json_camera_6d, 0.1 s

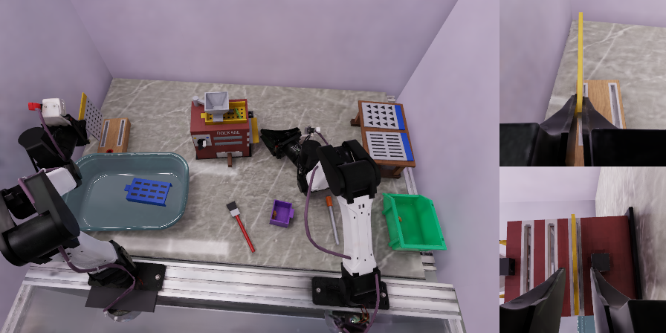R 54 -109 959, -55 -71 44, -1 53 85, 25. L -504 -133 849, -8 -81 58, 100 -7 4, 4. Camera 849, 1 -50 -87
{"right": {"position": [0.054, -0.109, 0.959], "rotation": [0.832, -0.467, 0.299, -0.006, 0.531, 0.847], "gripper": 0.025}, "left": {"position": [-0.504, -0.133, 0.849], "rotation": [-0.004, -0.580, -0.815, 0.997, -0.069, 0.044], "gripper": 0.004}}

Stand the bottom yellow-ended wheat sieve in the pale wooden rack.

{"right": {"position": [0.047, -0.114, 0.959], "rotation": [0.827, -0.483, 0.287, -0.010, 0.499, 0.867], "gripper": 0.026}, "left": {"position": [-0.502, -0.134, 0.849], "rotation": [-0.002, -0.579, -0.815, 0.997, -0.063, 0.043], "gripper": 0.000}}
